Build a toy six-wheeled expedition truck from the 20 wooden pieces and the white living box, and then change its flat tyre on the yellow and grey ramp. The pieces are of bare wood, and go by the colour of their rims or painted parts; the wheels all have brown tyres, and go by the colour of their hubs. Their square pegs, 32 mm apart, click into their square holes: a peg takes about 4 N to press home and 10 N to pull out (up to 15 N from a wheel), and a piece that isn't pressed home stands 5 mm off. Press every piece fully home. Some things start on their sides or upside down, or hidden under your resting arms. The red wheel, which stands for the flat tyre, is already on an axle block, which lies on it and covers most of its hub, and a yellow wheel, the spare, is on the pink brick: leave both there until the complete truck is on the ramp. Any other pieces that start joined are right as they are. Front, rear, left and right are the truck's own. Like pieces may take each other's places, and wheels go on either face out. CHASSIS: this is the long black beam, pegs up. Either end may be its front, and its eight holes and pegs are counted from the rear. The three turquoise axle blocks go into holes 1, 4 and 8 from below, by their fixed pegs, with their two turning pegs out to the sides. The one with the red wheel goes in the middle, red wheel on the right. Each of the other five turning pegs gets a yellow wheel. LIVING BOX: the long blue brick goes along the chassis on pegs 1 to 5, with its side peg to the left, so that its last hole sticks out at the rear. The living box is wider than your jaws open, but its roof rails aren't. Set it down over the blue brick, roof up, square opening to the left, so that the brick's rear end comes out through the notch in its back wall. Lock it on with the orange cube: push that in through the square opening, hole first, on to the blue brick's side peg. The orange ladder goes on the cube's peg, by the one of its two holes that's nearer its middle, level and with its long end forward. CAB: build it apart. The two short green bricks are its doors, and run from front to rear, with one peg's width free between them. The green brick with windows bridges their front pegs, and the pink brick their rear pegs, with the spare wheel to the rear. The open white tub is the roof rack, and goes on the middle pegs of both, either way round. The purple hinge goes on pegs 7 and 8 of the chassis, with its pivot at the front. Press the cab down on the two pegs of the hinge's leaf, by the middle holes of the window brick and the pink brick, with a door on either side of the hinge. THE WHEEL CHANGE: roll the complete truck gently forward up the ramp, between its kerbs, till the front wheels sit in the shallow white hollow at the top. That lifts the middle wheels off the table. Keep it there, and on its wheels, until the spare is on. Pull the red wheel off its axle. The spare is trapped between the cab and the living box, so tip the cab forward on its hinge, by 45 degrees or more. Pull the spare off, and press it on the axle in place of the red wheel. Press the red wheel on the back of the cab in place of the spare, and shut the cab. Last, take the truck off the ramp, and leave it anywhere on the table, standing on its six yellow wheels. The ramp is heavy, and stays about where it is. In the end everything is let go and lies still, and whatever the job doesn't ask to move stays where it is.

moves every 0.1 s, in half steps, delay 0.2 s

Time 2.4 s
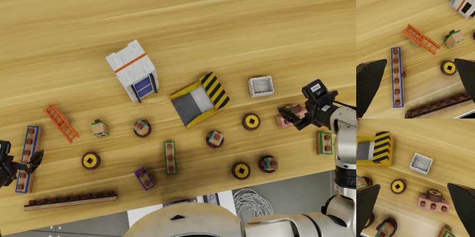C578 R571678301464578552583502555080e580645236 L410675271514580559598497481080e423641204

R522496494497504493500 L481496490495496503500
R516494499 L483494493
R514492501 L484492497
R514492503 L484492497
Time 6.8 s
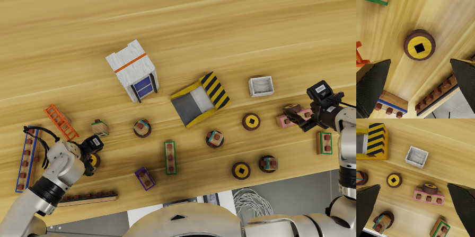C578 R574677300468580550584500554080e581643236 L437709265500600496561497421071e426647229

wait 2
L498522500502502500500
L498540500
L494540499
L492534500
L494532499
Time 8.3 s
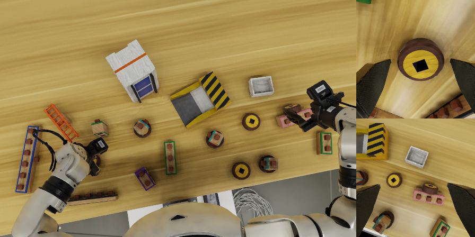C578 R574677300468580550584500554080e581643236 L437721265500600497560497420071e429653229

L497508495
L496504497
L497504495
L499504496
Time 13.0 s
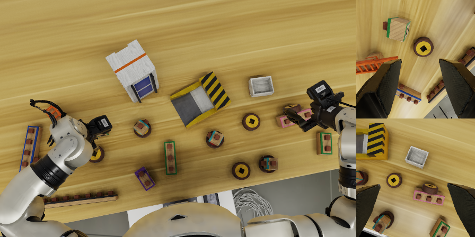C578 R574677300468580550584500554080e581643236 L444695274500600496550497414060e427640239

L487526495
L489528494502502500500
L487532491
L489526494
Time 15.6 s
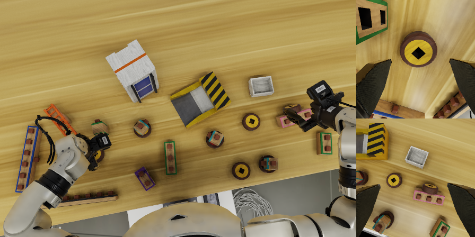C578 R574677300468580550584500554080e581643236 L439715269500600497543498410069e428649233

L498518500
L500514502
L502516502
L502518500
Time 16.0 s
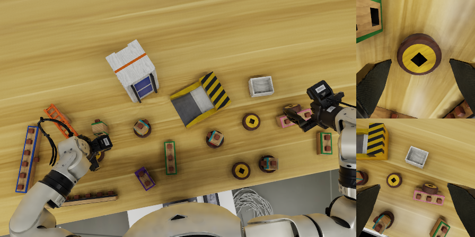C578 R574677300468580550584500554080e581643236 L439718269500600498543498410069e429651233

L500518500
L500516500
L500512500
L500508498
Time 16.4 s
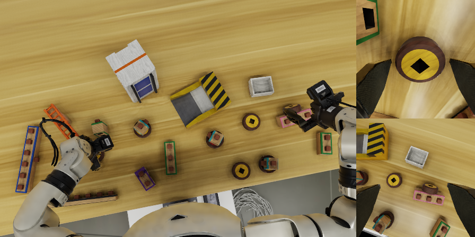C578 R574677300468580550584500554080e581643236 L439721270500600498543498410069e430652233

L502504498
hold
hold
hold
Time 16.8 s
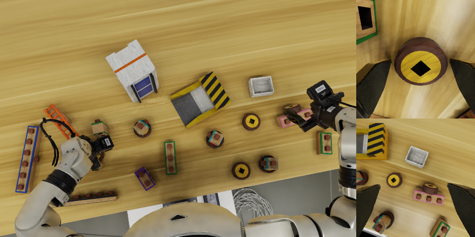C578 R574677300468580550584500554080e581643236 L439722270500600498543498410069e430653233

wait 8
L502504498500502500460
L502502498500502500460
L500502502502502502460
L500502502500500502460
L500502502500500502460
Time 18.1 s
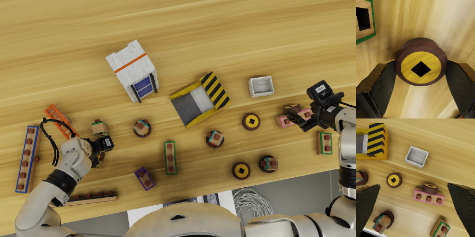C578 R574677300468580550584500554080e581643236 L439722269500600497543497410051e430653233

L500502500500500500460
hold
hold
hold
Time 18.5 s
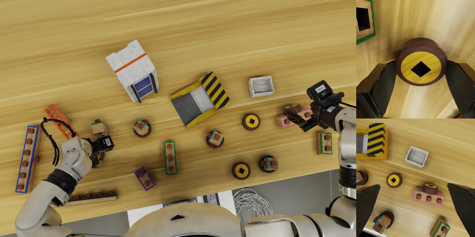C578 R574677300468580550584500554080e581643236 L439722269500600497543497410051e430652233

hold
L498474502
L498446502
L491414504
L484400509
L476402518500512492490
L474408528498520487490
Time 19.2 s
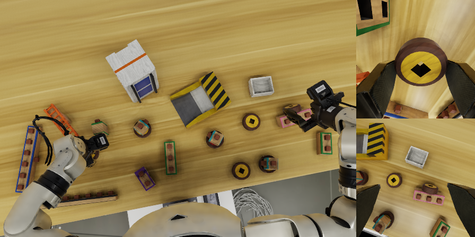C578 R574677300468580550584500554080e581643236 L435710270498600498543499410051e427646232

L506440542498528487490
L536470554498530491490
L541490542499524496490
L540496536498514502490
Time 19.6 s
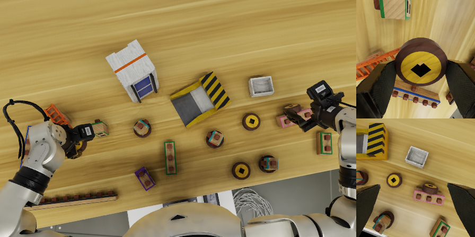C578 R574677300468580550584500554080e581643236 L436698277504600498529496404051e425640235

L552500536499510504490
L561500540501510504490
L556498535501506504490
L556498535501504504490
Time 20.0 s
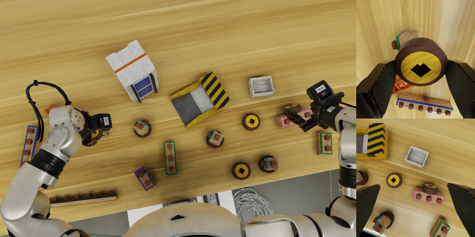C578 R574677300468580550584500554080e581643236 L446699284503600497519496402051e431642243

L555496533501504504490
L532496523
L525494519
L529494520
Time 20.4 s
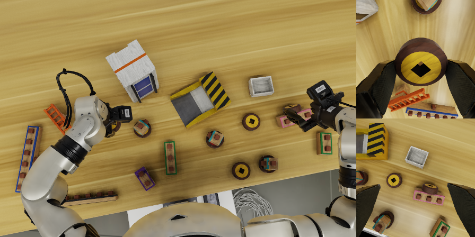C578 R574677300468580550584500554080e581643236 L456699289502600497515497401051e437644250

L533494521502502502490
L523494517e521486520
L518494514e515484517
L519496510
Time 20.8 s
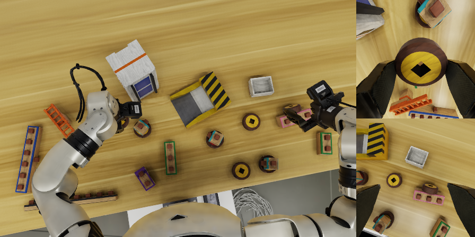C578 R574677300468580550584500554080e581643236 L460700291500600497515497401051e441644253

L519498508
L516494511502502500490
L516492511
L516492511
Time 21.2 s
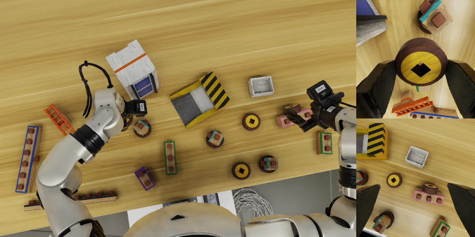C578 R574677300468580550584500554080e581643236 L463700292500600496514497401051e443643255

L511492508
L505492507
L503492507
L503492507
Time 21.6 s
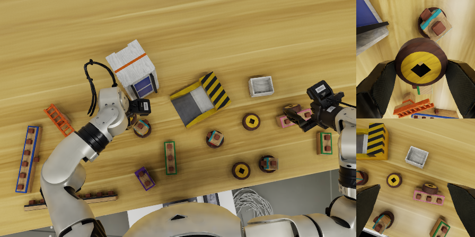C578 R574677300468580550584500554080e581643236 L465700293500600496514497401051e445643256

L503492507
L503492507
L503494505
L502496502
hold
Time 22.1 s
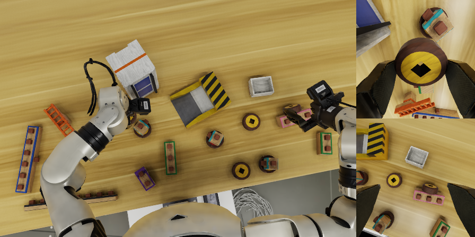C578 R574677300468580550584500554080e581643236 L465699294499600498514498401051e445643256

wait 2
L517504487
L529508477
L534510474
L527512477
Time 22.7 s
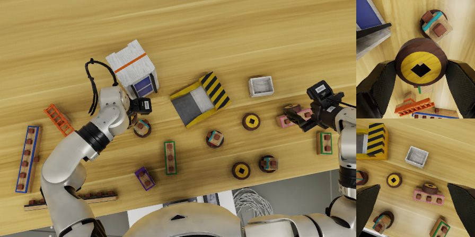C578 R574677300468580550584500554080e581643236 L466699293500600498514498401051e445643256

L520514481
L515514485
L512512488
L510510492
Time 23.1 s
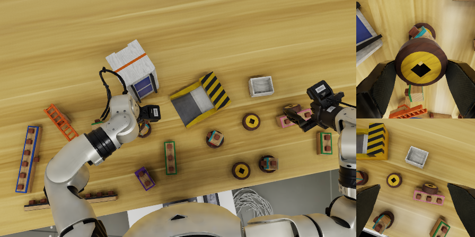C578 R574677300468580550584500554080e581643236 L471701289500600497514497401051e446645256

L505512495
L503516496
L500518498
L498516500
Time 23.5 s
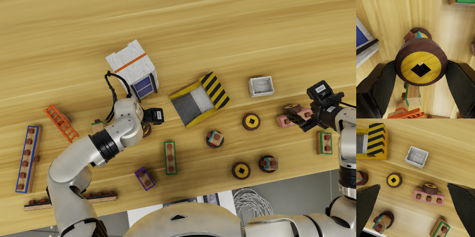C578 R574677300468580550584500554080e581643236 L473703288500600497514497401051e447646256

L498510500
L498506500
L498504500
L498504500
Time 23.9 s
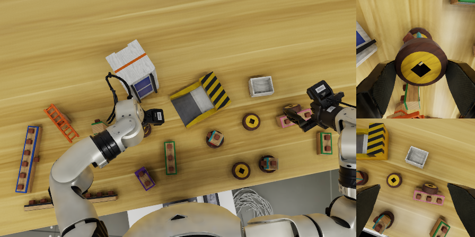C578 R574677300468580550584500554080e581643236 L473704288500600497515497401051e447647256

L498504500
hold
hold
hold
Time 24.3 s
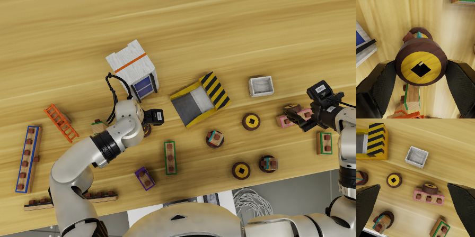C578 R574677300468580550584500554080e581643236 L473705288499600497514497401051e447648256

hold
L500502500498502500490
hold
L500504500
L500504498
L502506498
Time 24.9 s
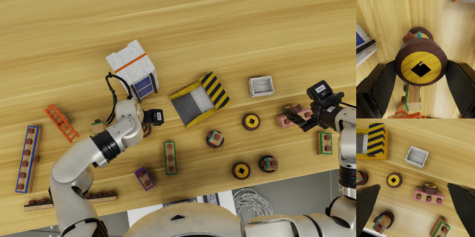C578 R574677300468580550584500554080e581643236 L473705288499600497514497401051e448648256

L500508498
L500508500
L500510500
L500514498
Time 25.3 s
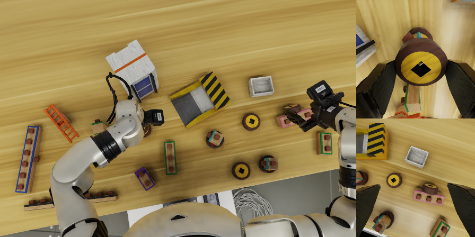C578 R574677300468580550584500554080e581643236 L473706288499600497513497401051e448648256

L501516496
L501510496
L498506498
L498506498
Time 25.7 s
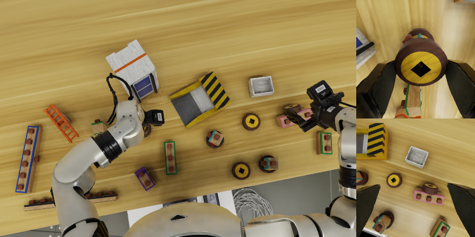C578 R574677300468580550584500554080e581643236 L473707288500600497513498401051e448649255

L499504496
L499504496
L499504496
L499504496
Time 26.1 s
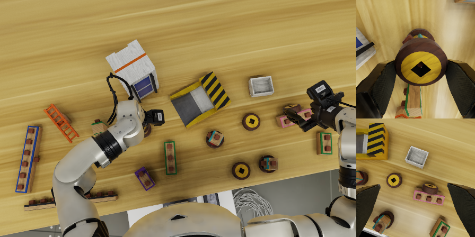C578 R574677300468580550584500554080e581643236 L473707288500600497513497401051e448649255

hold
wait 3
L501506496
L499512494
L500516492498500500490
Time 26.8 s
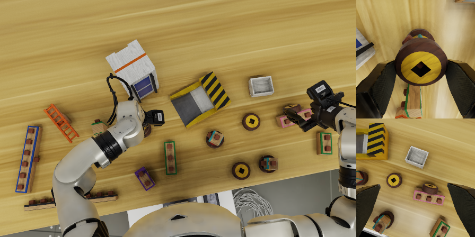C578 R574677300468580550584500554080e581643236 L473708288500600498513498401051e448649255

L500518490496500499490
L498518487
L500516488
L502516488
